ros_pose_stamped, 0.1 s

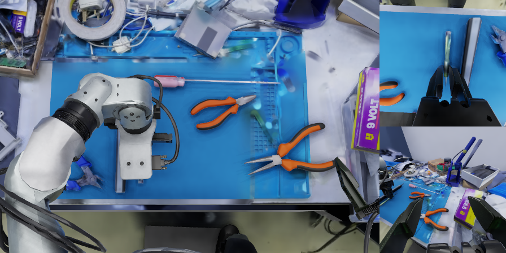R 245 -262 173, 86 44 -25, 44 -90 -3, 82. L 261 78 12, -28 -1 -96, -5 100 1, 10. Camera 141 5 847, 19 -1 -98, 4 -100 2
right_pose: {position: {x: 0.2453, y: -0.2624, z: 0.1728}, orientation: {x: -0.772, y: -0.170, z: -0.593, w: 0.151}}
right_gripper: {position: 0.0817}
left_pose: {position: {x: 0.2611, y: 0.0778, z: 0.0125}, orientation: {x: 0.027, y: -0.990, z: -0.001, w: 0.140}}
left_gripper: {position: 0.0095}

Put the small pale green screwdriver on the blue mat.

right_pose: {position: {x: 0.2462, y: -0.2602, z: 0.1678}, orientation: {x: -0.776, y: -0.193, z: -0.578, w: 0.163}}
right_gripper: {position: 0.0760}
left_pose: {position: {x: 0.2601, y: 0.0770, z: 0.0118}, orientation: {x: 0.028, y: -0.990, z: -0.001, w: 0.140}}
left_gripper: {position: 0.0231}
